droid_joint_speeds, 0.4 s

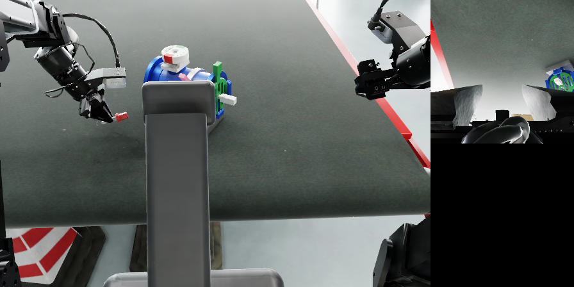R joints -23 69 55 -41 -24 -31, 314 -307 203, 62 16 -76, -26 96 -1, 60. L joints 5 133 104 -60 24 81, 452 214 55, 5 -41 -91, 98 22 -4, 10. Camera -163 -18 507, 75 -2 -66, -3 -100 -1

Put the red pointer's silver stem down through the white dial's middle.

[0.00, 0.00, 0.00, 0.00, 0.00, 0.00, 0.30, 0.00, 0.01, 0.01, 0.00, 0.00, 0.00, 1.00]
